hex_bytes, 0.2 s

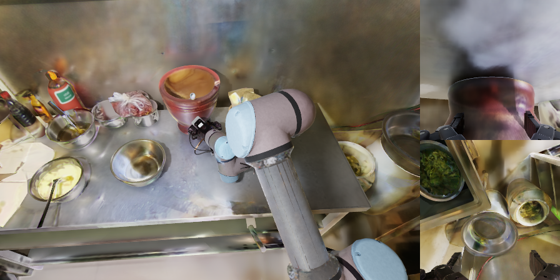R 988 379 292, 18 87 47, -95 3 31, 87. L -61 802 736, -37 46 81, -91 0 -42, 79. Camera 866, -1 78 63, 100 2 0

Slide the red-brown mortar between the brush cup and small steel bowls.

8008008008008008000107FC80381A8098017FD1A5
